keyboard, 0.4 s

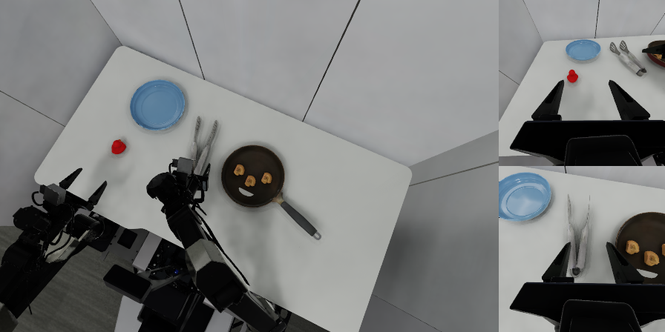R -171 852 199, 18 56 81, 98 -1 -21, 66. L -479 805 147, 42 28 86, 89 4 -45, 85. Camera 939, -1 97 22, 100 1 0

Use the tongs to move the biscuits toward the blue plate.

R> d100 r12 s63 L> d46 r3 w53 k14 q4 j2 x18
